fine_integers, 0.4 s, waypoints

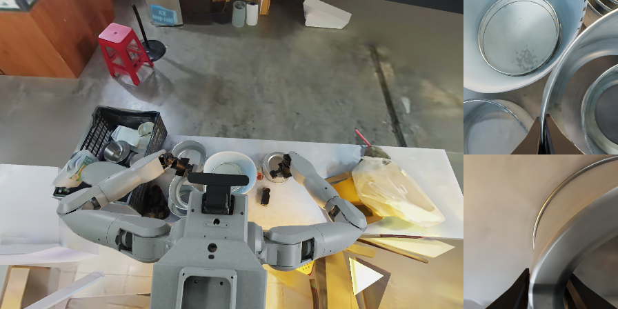R 500 -351 64, -6 -3 -100, 90 43 -6, 30. L 437 189 188, 5 -54 -84, -95 22 -20, 5. Camera -128 -48 1467, 47 2 -88, 5 -100 1
49975,-35132,6437,-16543,-26301,821,3003,43664,18897,18761,16524,-22045,6939,477

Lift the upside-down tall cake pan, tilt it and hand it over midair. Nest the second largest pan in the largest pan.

49726,-35017,11861,-16479,-26404,768,0,43492,18759,22608,16483,-22059,6940,0
